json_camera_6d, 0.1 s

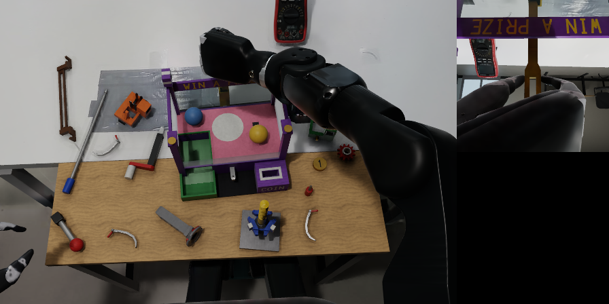R -11 -190 799, -5 -45 89, -100 9 -1, 21, tips -6 89 168, -6 136 176, -16 97 119, -34 98 119, -51 98 109. L -319 140 668, 65 -24 72, -31 -95 -4, 29, tips -14 93 170, -15 147 177, 1 103 122, 22 107 121, 38 110 118. Camera 872, -3 -40 -92
{"right": {"position": [-0.011, -0.190, 0.799], "rotation": [0.080, 0.889, 0.452, -0.996, 0.094, -0.008], "gripper": 0.021, "thumb": [-0.006, 0.089, 0.168], "index": [-0.006, 0.136, 0.176], "middle": [-0.016, 0.097, 0.119], "ring": [-0.034, 0.098, 0.119], "little": [-0.051, 0.098, 0.109]}, "left": {"position": [-0.319, 0.140, 0.668], "rotation": [-0.690, 0.199, 0.696, -0.313, -0.949, -0.039], "gripper": 0.029, "thumb": [-0.014, 0.093, 0.170], "index": [-0.015, 0.147, 0.177], "middle": [0.001, 0.103, 0.122], "ring": [0.022, 0.107, 0.121], "little": [0.038, 0.110, 0.118]}}

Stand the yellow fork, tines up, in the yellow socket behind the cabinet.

{"right": {"position": [-0.011, -0.185, 0.806], "rotation": [0.084, 0.891, 0.447, -0.995, 0.101, -0.015], "gripper": 0.000, "thumb": [-0.006, 0.089, 0.168], "index": [-0.006, 0.136, 0.176], "middle": [-0.016, 0.097, 0.119], "ring": [-0.034, 0.098, 0.119], "little": [-0.051, 0.098, 0.109]}, "left": {"position": [-0.319, 0.141, 0.668], "rotation": [-0.691, 0.199, 0.695, -0.313, -0.949, -0.038], "gripper": 0.034, "thumb": [-0.014, 0.093, 0.170], "index": [-0.015, 0.147, 0.177], "middle": [0.001, 0.103, 0.121], "ring": [0.022, 0.107, 0.121], "little": [0.038, 0.110, 0.118]}}
